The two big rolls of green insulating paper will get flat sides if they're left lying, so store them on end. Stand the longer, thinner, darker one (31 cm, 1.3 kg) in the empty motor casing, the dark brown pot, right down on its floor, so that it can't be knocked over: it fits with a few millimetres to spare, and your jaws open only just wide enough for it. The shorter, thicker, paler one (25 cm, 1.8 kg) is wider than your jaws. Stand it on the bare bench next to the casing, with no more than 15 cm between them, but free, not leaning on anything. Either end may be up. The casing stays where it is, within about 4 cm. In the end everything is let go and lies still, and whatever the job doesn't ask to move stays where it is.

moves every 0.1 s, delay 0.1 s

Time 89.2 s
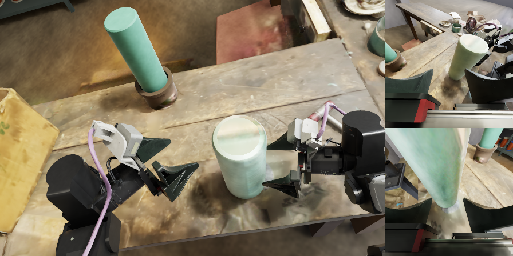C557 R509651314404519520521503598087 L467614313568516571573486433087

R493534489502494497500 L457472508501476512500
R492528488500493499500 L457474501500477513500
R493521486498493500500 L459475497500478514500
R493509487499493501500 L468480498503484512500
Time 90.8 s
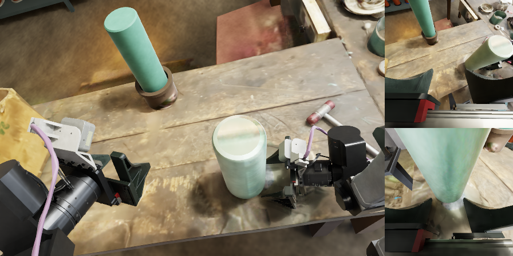C557 R507663311403522515515501599087 L446604305528540587596494472087

R500499502 L493492499503497505500
R500499502 L493493499503498504500
L494493500503498504500
L495494500503498504500
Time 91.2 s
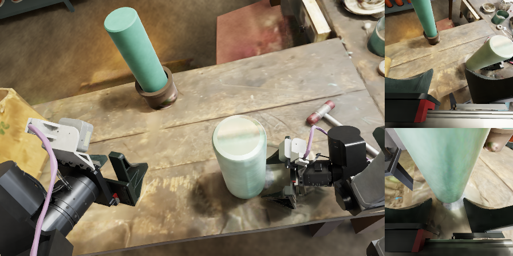C557 R507663311403522515515502599087 L445603305526540588596496474087

L498496500502499503500
L499497500
hold
hold
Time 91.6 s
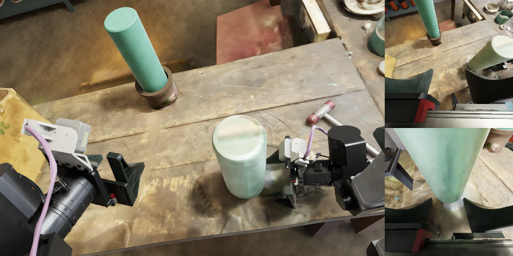C557 R507663311403521515515501599087 L443602305523539589597499475087

hold
hold
R493500502
R486500503
R486501506500501499500
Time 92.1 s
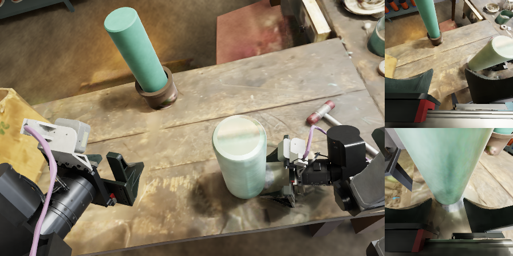C557 R504660312403520514514496599087 L443602305523539589597499475087

R491504511499503499500
R490500517501504499500
R486497522503504500500
R479496526503506500500
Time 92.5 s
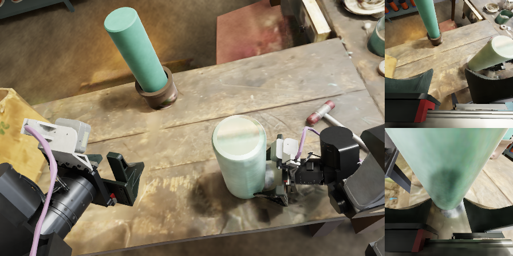C557 R502660313403520516515496599087 L444602305523539589597500475087

R475496528503508501500
R473495529502512501500
R472495530501514502500
R472494531501514502500
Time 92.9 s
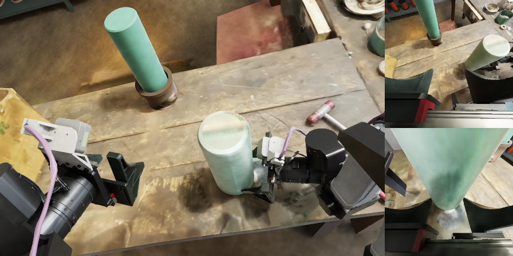C557 R494660316404519521520495598087 L444602305523539589597500475087

R472494532501514502500
R475494532501512502500
R477494532502511502500
R485496527502509501500
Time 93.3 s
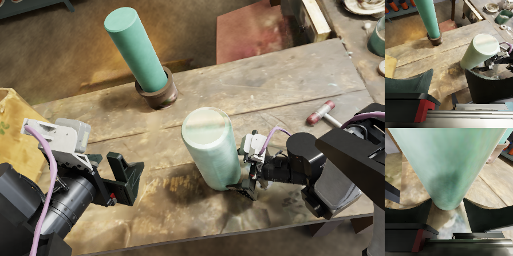C557 R486660319406519527527497596087 L444602305523539589597500475087

R491497523502507501500
R499501517501506500500
R503503513500505499500
R506505510499505499500
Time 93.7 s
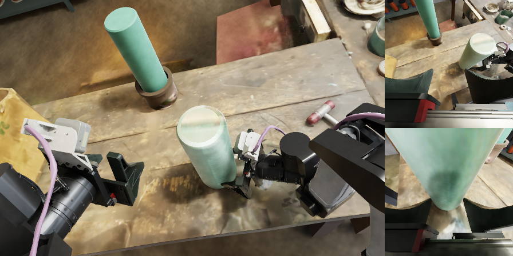C557 R485660320406519528528498596087 L444602305523539589597500475087

R507507508499505499500
R509508506498505498500
R510509503498504498500
R512510502497504498500
R513511500496504498500
R513511500496503498500
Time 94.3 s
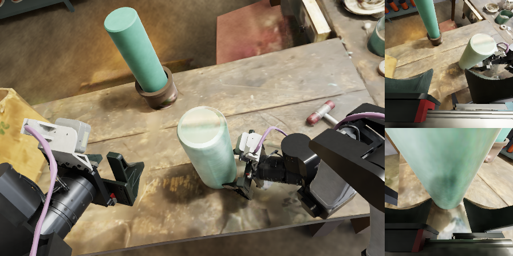C557 R486661319406520529529499596087 L444602305523539589597500475087

R510509501497503498500
R508508502498503498500
R507507502498502498500
R507507502498502498500
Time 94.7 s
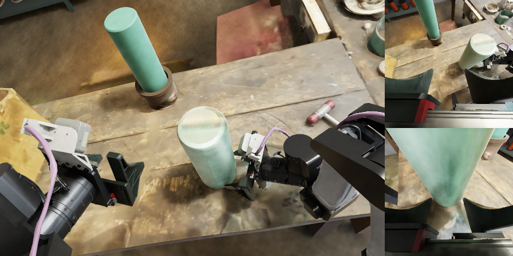C557 R487661319407521529530499595087 L444602305523539589597500475087

R506507502498502499500
R506506503499502499500
R505506502
R504506500
R502505500
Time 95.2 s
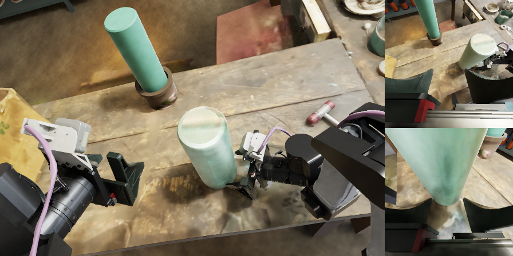C557 R489662319407521531531500595087 L444602305523539589597500475087

R501503500
hold
hold
hold
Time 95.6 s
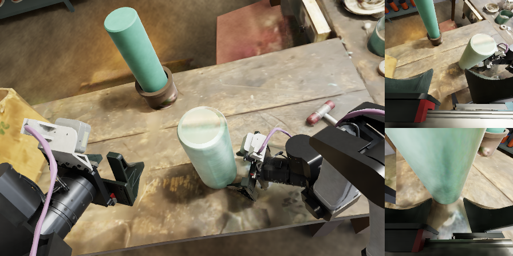C557 R489663319407522531531500595087 L444602305523539589597500475087

hold
R494500498
R489501495
R487497502502502500500
R487493509503503501500
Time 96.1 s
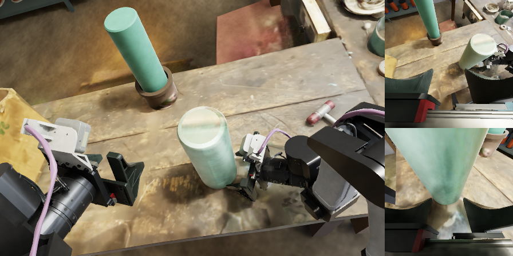C557 R488663319407522531531500595087 L444602305523539589597500475087

R486487519505505502500
R482483526507505503500
R477484527506505503500
R474483532506507503500
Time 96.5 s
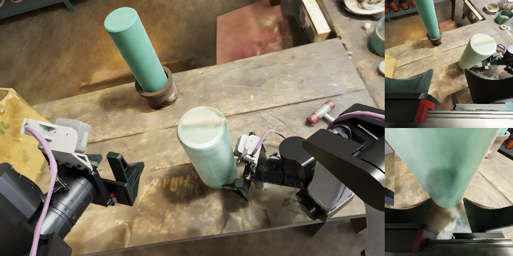C557 R485663319407522531531499595087 L444602305523539589597500475087

R472482537506510504500
R469482538506512504500
R467482538506514504500
R467482538505515504500
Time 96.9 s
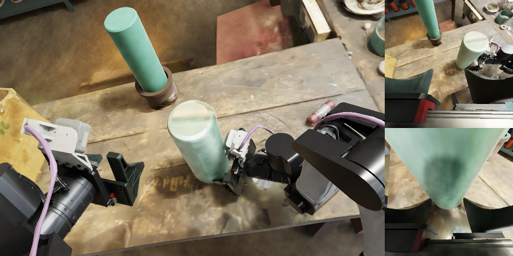C557 R478663324409522535535499594087 L444602305523539589597500475087

R467481537505515504500
R467481537504516505500
R467481536504515505500
R468480536504515505500
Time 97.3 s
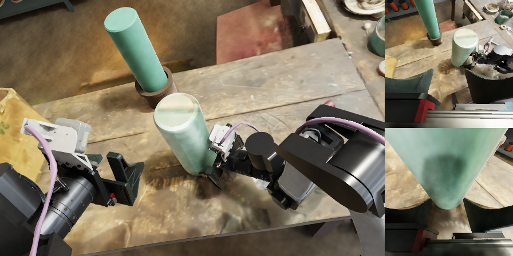C557 R470663330412522543544499590087 L444602305523539589597500475087

R470480534504513505500
R471481533504512505500
R473480531504510505500
R474480529504508505500
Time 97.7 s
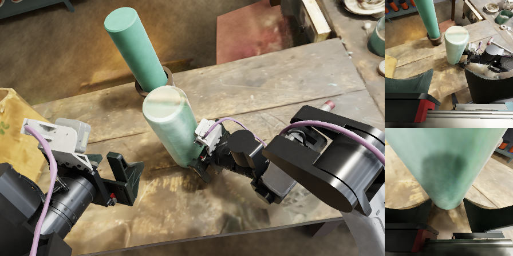C557 R463663336416522549550499587087 L444602305523539589597500475087

R480481523504507504500
R485483518504506504500
R493489510503505503500
R499495503501504501500
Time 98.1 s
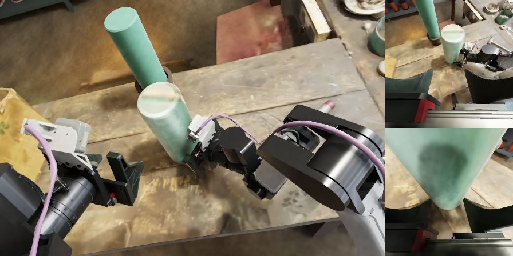C557 R461663338416522550551499586087 L444602305523539589597500475087

R505498498500503500500
R510500492499503500500
R519497486499503500500
R523488484
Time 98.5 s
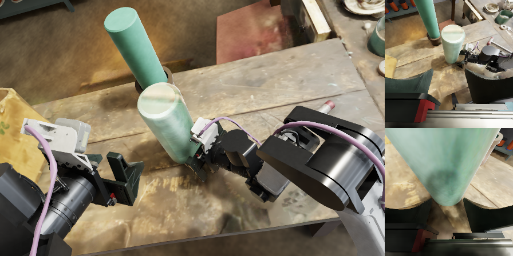C557 R464665336417524551552500585087 L444602305523539589597500475087

R515483489
R513480492502501502500
R512477494502501503500
R512475493503501503500
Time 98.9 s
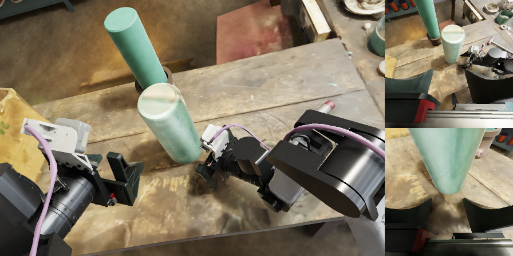C557 R470665330418527551553500585087 L444602305523539589597500475087

R509476495503500503500
R507481495502500503500
R510481494502500502500
R511479491
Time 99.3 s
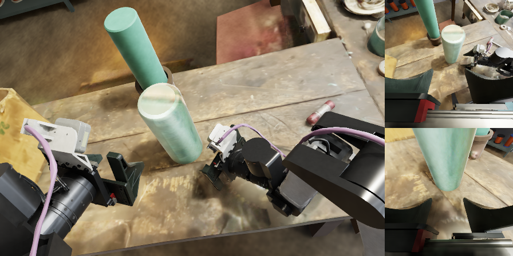C557 R475662328419526553554500584087 L444602305523539589597500475087

R507479494502499503500
R501483498502499503500
R499489499
R498490498
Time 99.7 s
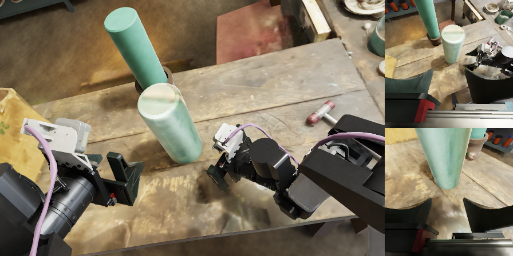C557 R477659327419525553555500584087 L444602305523539589597500475087

R498490498
R498490498
R498491499
R499495499
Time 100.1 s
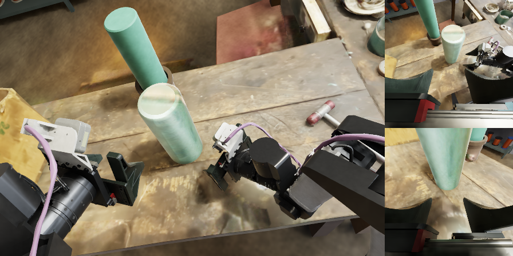C557 R477657327419523553554500584087 L444602305523539589597500475087

hold
hold
hold
hold
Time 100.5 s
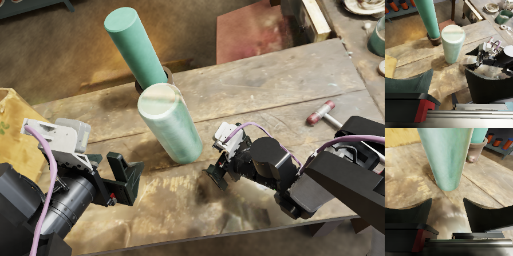C557 R477656327418523552554500584087 L444602305523539589597500475087

hold
hold
hold
hold
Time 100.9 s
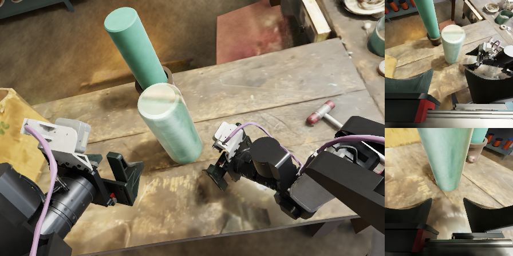C557 R477656327418523552554500584087 L444602305523539589597500475087

hold
hold
hold
hold
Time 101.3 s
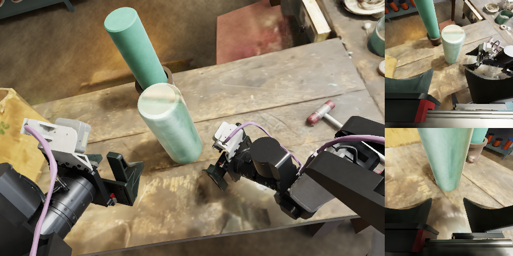C557 R477656327418523552554500584087 L444602305523539589597500475087

hold
hold
hold
hold
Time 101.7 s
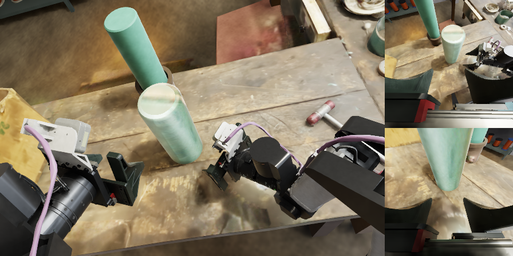C557 R477656327418523552554500584087 L444602305523539589597500475087

done
